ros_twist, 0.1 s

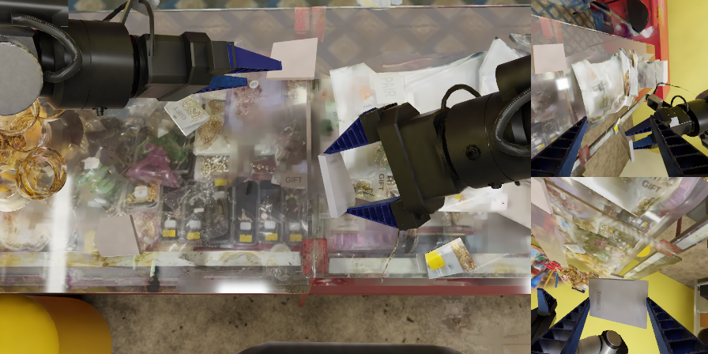R 332 -58 144, 1 68 -73, -88 -34 -32, 71. L 445 43 196, 21 -85 -49, -11 -52 85, 80. Camera 154 4 893, 24 4 -97, 0 -100 -4

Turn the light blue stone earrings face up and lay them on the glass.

right_twist: {linear: {x: 0.059, y: 0.034, z: 0.057}, angular: {x: 0.68, y: 0.09, z: -0.11}}
right_gripper: {position: 0.055}
left_twist: {linear: {x: -0.068, y: 0.028, z: 0.009}, angular: {x: -0.54, y: -0.06, z: -0.16}}
left_gripper: {position: 0.079}
